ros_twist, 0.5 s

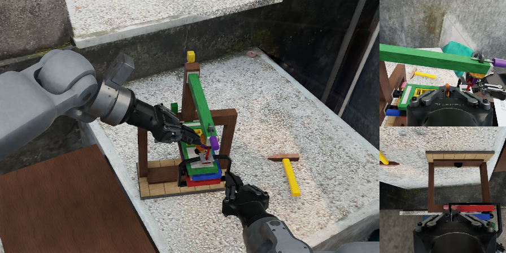R 533 -160 211, 94 15 -32, -16 99 1, 5. L 573 -101 274, 2 -85 -52, -98 -11 14, 6. Camera 2 3 869, 71 -10 -69, -7 -100 7

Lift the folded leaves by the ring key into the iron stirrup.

right_twist: {linear: {x: 0.007, y: 0.000, z: -0.001}, angular: {x: 0.01, y: -0.16, z: -0.04}}
right_gripper: {position: 0.000}
left_twist: {linear: {x: 0.000, y: 0.000, z: 0.000}, angular: {x: 0.00, y: 0.00, z: 0.00}}
left_gripper: {position: 0.000}
